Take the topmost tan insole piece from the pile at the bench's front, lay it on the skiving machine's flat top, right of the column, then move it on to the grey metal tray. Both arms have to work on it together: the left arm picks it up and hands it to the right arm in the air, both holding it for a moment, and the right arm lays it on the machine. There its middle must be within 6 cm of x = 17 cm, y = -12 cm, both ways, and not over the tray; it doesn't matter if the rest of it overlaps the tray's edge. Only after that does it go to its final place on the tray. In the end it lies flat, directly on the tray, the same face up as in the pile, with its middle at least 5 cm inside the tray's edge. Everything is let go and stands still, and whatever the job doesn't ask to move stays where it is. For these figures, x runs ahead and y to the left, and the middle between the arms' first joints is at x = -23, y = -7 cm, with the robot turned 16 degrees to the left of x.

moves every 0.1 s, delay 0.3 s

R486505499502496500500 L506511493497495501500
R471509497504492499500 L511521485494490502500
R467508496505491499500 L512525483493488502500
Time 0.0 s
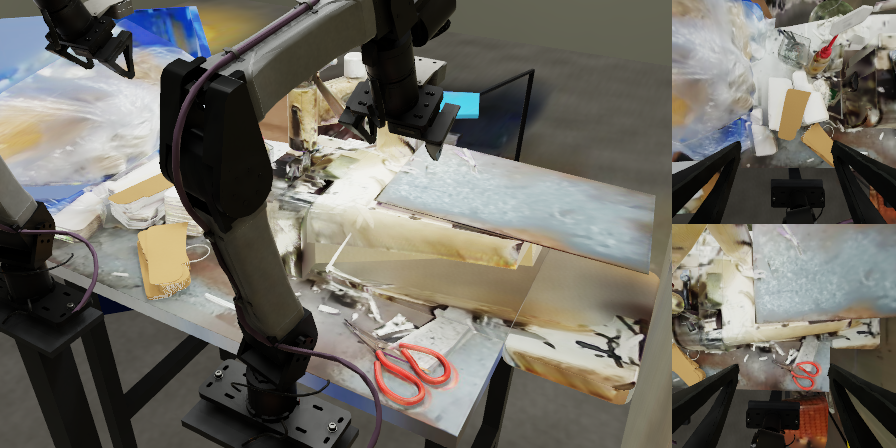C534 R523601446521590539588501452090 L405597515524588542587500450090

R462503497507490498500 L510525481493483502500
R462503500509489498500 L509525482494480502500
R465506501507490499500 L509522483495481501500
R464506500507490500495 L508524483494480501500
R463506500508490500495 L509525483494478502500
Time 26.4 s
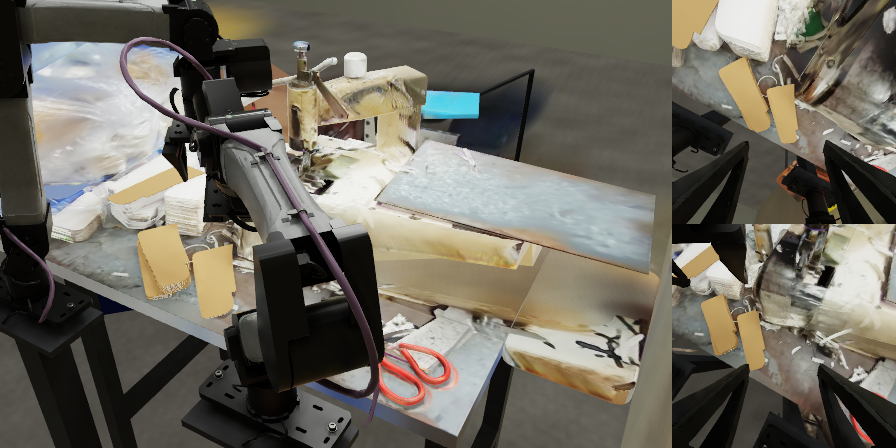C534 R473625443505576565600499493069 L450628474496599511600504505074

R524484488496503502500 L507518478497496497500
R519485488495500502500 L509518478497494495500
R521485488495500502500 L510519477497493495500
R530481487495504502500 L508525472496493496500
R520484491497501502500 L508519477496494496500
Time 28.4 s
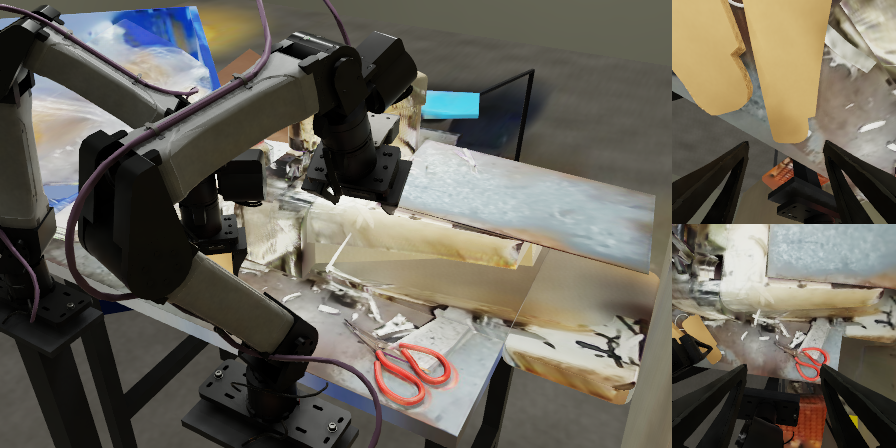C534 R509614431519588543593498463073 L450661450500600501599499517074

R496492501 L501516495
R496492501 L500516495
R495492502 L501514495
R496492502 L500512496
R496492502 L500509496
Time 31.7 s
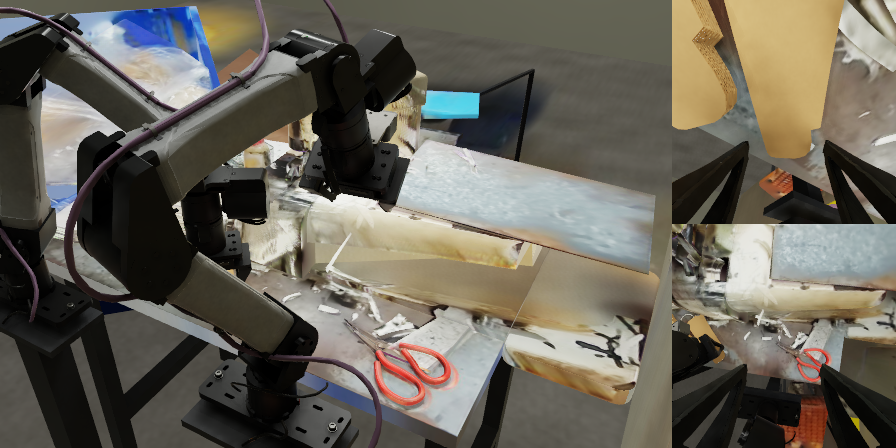C534 R508613431517588544593500464073 L451668449501600501598499517074

R499496501 L496510498499499504500
R499496500 L496510498499499504500
R499495500 L496510498499499504500
R499496501 L496509498499499504500
R498496501 L500500500500500500500
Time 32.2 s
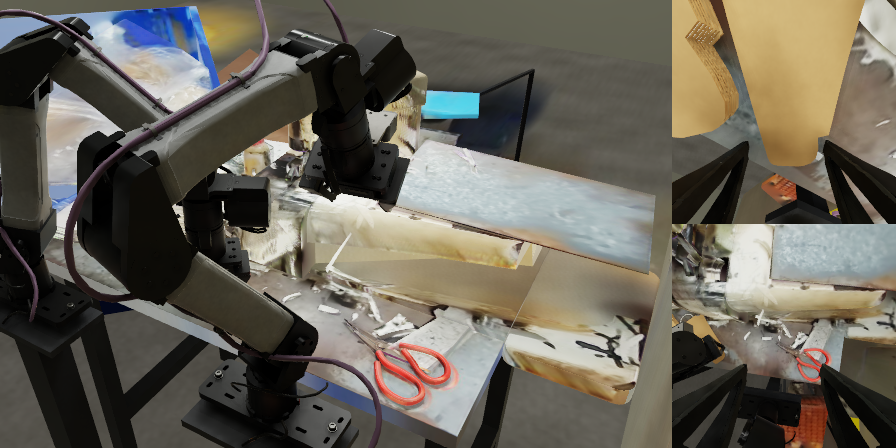C534 R508613431517588544593500464073 L449670449497600501598503517074

R498496501
R499496501 L500499500
R499496500
R499496500 L502499499499500499500
R499496501 L505498497499500497500
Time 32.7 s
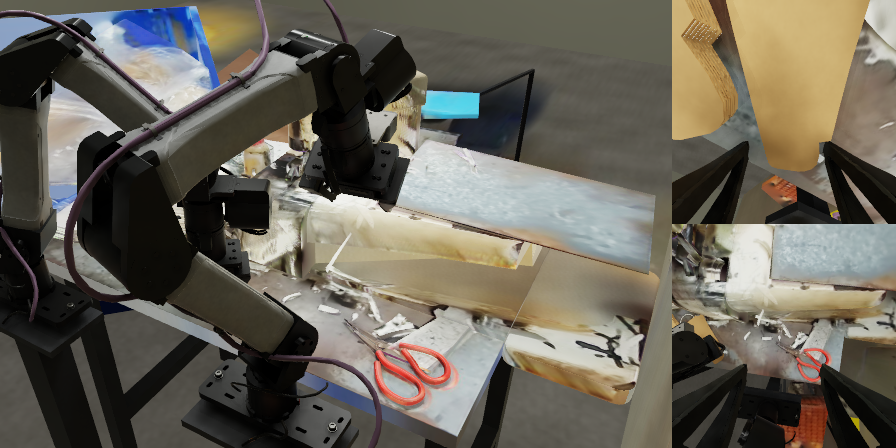C534 R508613431517588544593500464073 L449671449496600501598504517074

R498496501 L508497496499500496500
R498496501 L507497496499500496500
R499496500 L505497496499500497500
R499496500 L504497497
R499496500 L503497497
R499496501 L502497497
R498496501 L502497497
R499496501 L502497497
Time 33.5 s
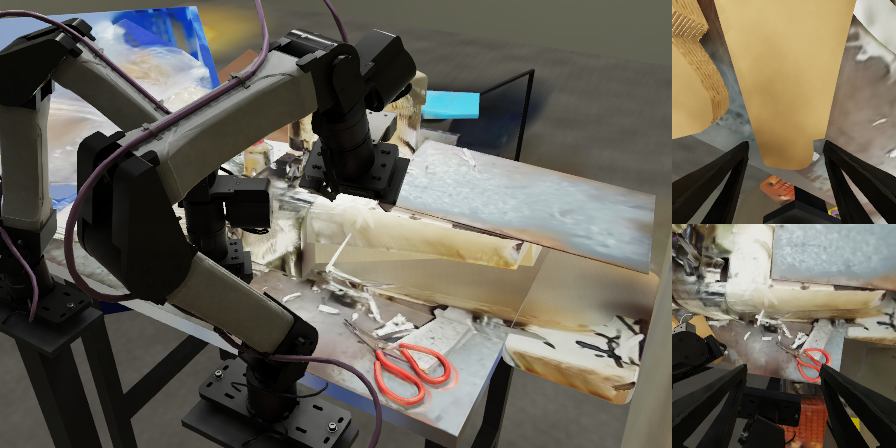C534 R508613431517588544593500464073 L451671449499600501599501517074

R499496500 L502497497
R499496500 L502497497
R499496501 L502498498
R499496501 L501499499
R499496501
R499496501
R499496501
R499496500
R499497500
R499498500
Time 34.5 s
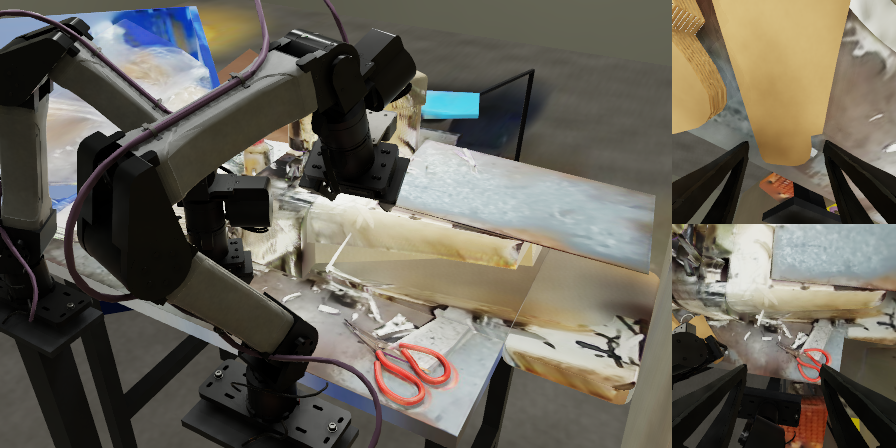C534 R508613431517588545593500464073 L451670448500600500599500517074

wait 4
L499501500500500501500
L498503500
L498505500500500503500
L497506500500500503500
L496508500500500504500
L496509500500500505500
L496509500500500504500
L496508500500500504500
L500500500500500500500
hold
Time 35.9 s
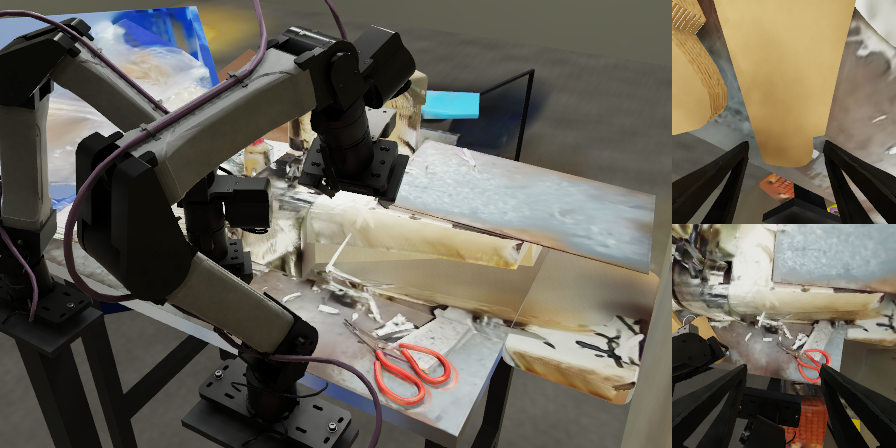C534 R508612432517587546593500464073 L451671448499600500598501517074

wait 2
L499502500
L498503500500500501500
L498503500500500502495
L498503500500500502495
L498503500500500502492
L498503500500500502492
L498503500500500502492
L498503500500500502492
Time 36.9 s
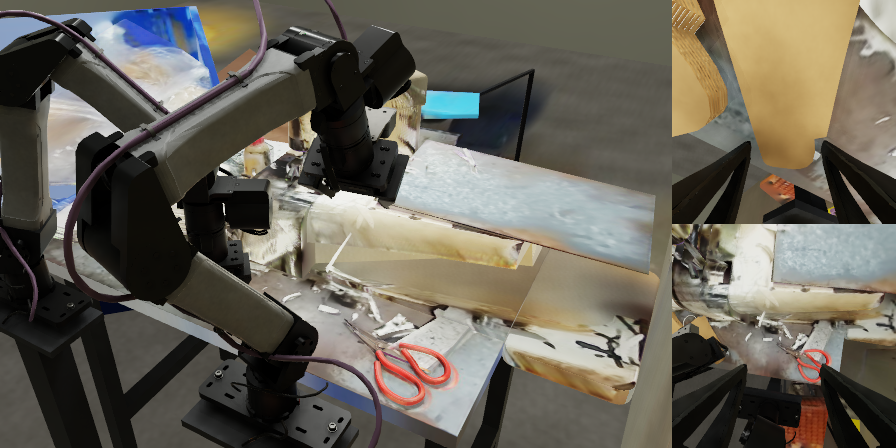C534 R508612432517587546593500464073 L451671448499600500598501517068

L498503500500500502492
L498503500500500502492
L498503500500500501492
L498503500500500501495
L499503500500500501495
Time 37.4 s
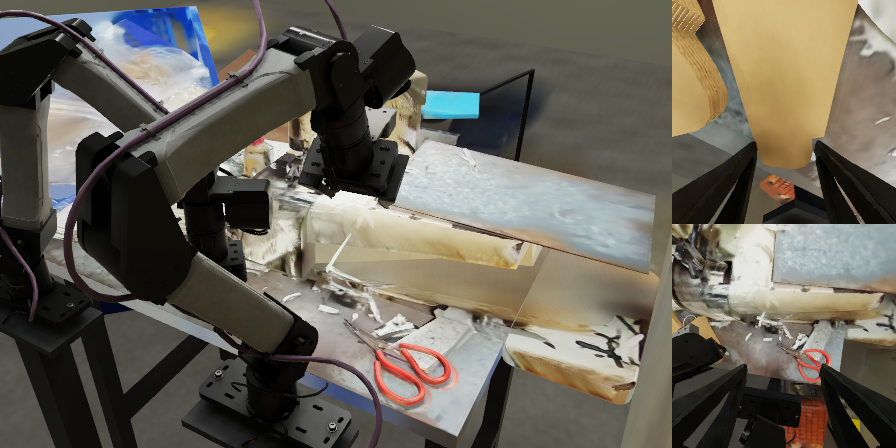C534 R508612432517587546593500464073 L451671448499600500598501517056

L501500493500500501506
L503498485
L506497478
L507498476500500499500
L507498479
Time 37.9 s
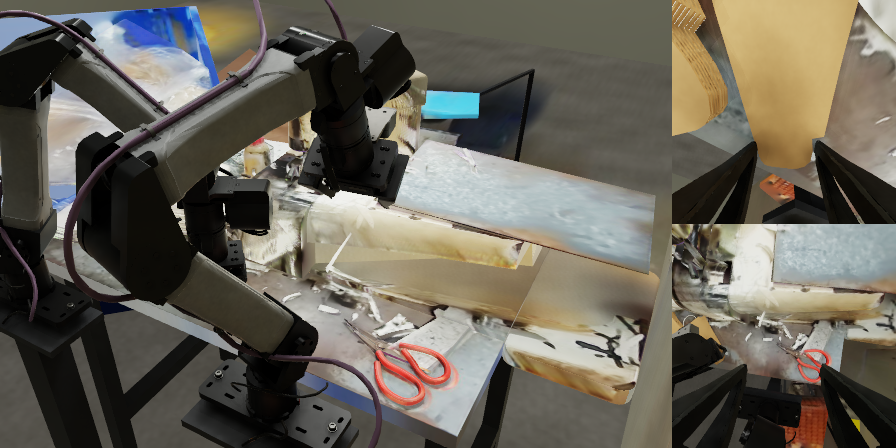C534 R508612432517587546593500464073 L451671448499600500598501518056

L506498486
L507498489
L507498491
L506498490
L506499490
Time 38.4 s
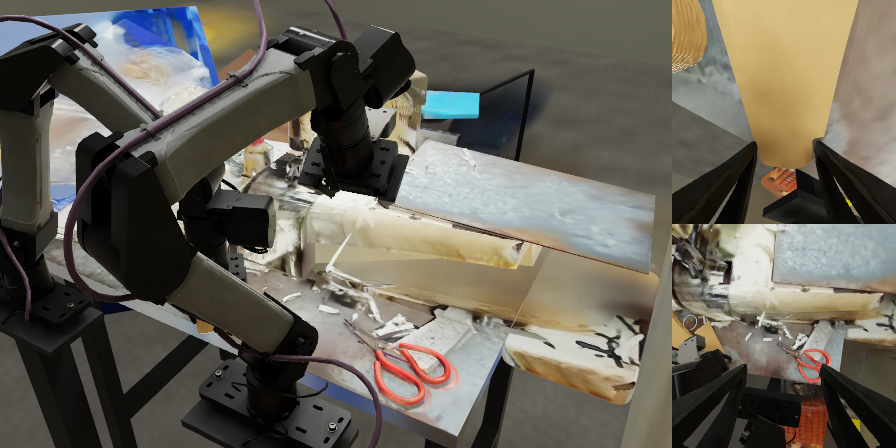C534 R508612432517587546593500464073 L452671439498600500599502516056

L506499491
L506499491
L505499493
L504499495
L503499497
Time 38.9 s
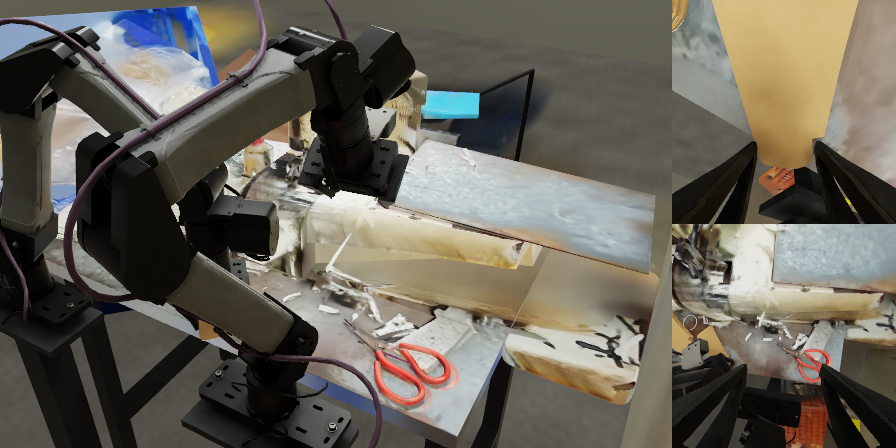C534 R508612432517587546593500464073 L454671436499600500599501517056

L502499498
L502499498
L502499498
L502499499
L502499499
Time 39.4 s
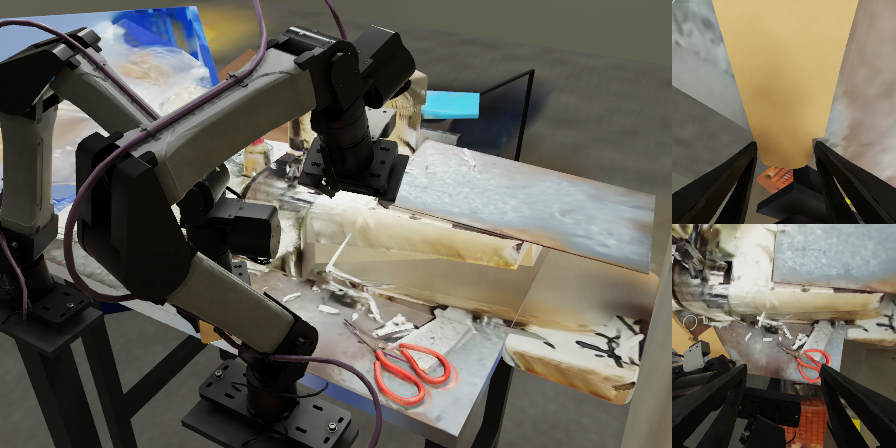C534 R508612432517587546593500464073 L454671434499600500598501518056

L502499499
L502499499
L502499499
L502499499
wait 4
L501499500500500499520
L500499500500500499520
L500500500500500499512
hold
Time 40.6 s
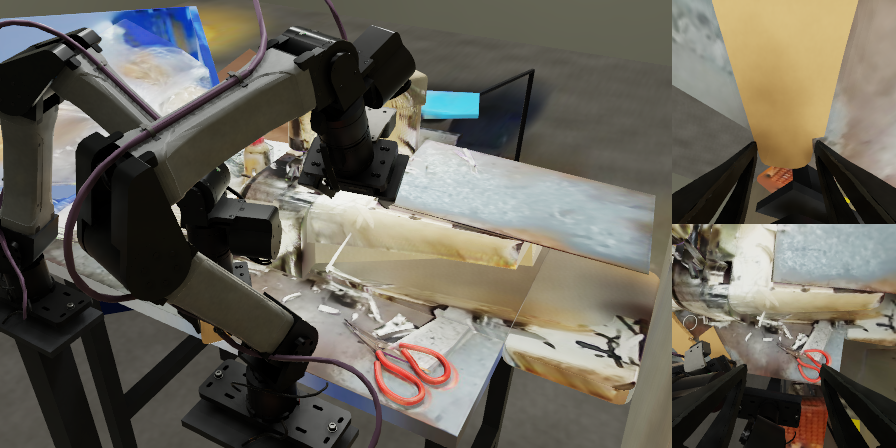C534 R508612432517587546593500464073 L455671434499600500598501517060

hold
hold
L498493514500501499507
L496487526500502499507
L496487526
L494489530500503499500
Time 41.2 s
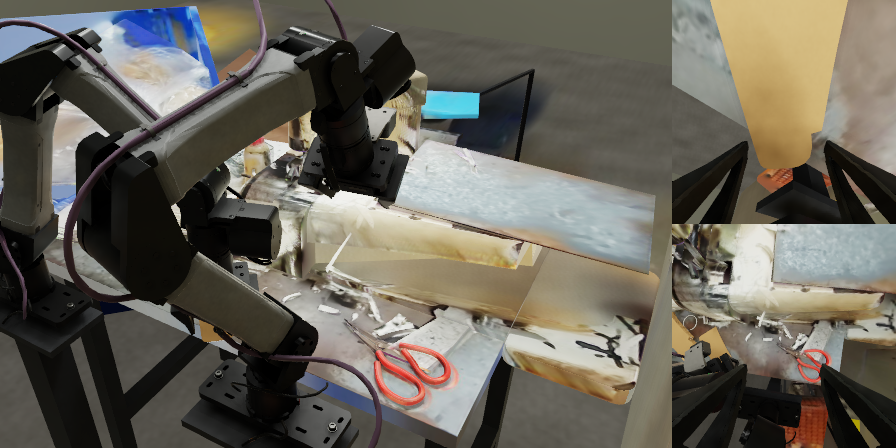C534 R508612432517587546593500464073 L455671434499600500599501517077

L492494527500505500500
L490497526501506500500
L492497524501505499500
L494497519500505499500
L497498516500504498500
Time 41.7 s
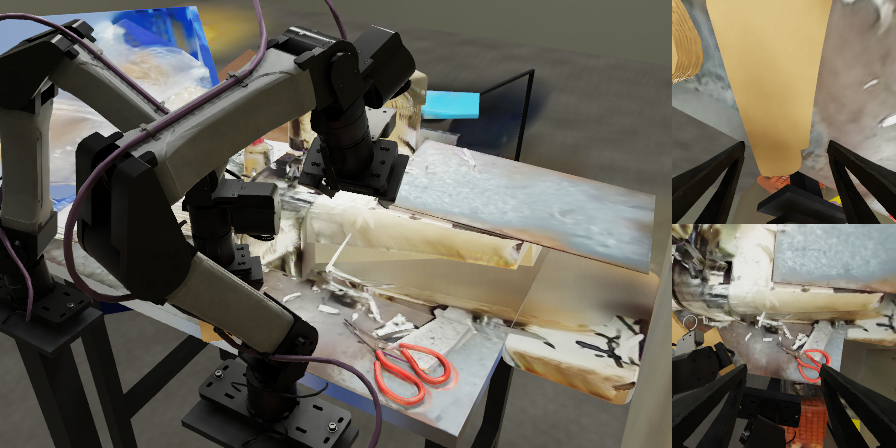C534 R508612432517587546593500464073 L455669443500600500599500517082

L498499514500503498500
L498501512500503498500
L499501511500502498500
L500501511500502498500
L500501511
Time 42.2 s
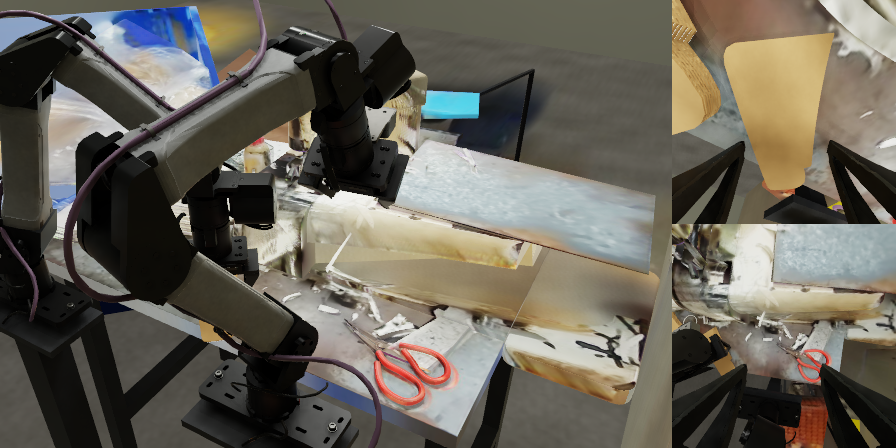C534 R508612432517587546593500464073 L452670449499600500599501514082

L500501508
L499500506
L499500504
L498500504
L499500504
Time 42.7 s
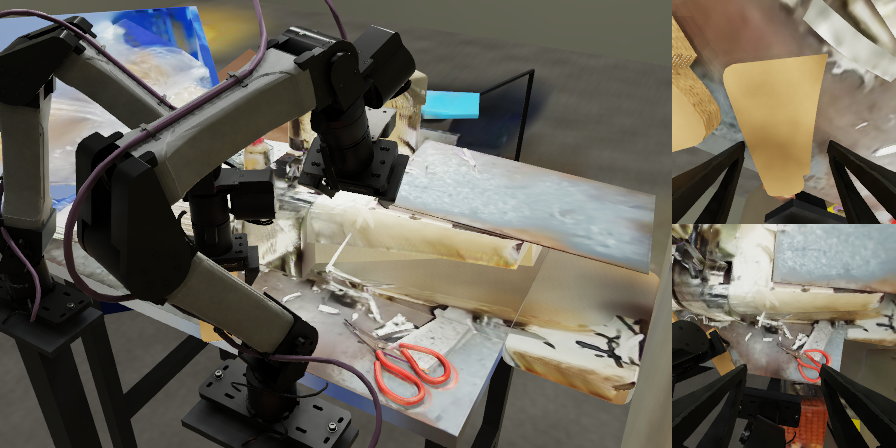C534 R508612432517587546593500464073 L453670452500600500599500513082

L498500504
L499500504
L499500504
L499500504
L499500504
L499500504
L499499503
L500499502
L501498501
L501498501
